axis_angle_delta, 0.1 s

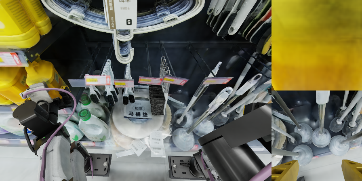R 158 -430 479, 61 -13 -78, -22 -98 -1, 55. L 237 387 484, 91 42 -5, 42 -91 0, 90. Camera -58 6 862, 63 3 -77, 3 -100 -1

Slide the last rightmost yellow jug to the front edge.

right position: 0.0 0.0 0.0; rotation: 0.79 0.61 -0.08 0.1; gripper: 5.6
left position: -0.4 0.0 0.4; rotation: 0.35 -0.94 0.04 1.5; gripper: 4.9
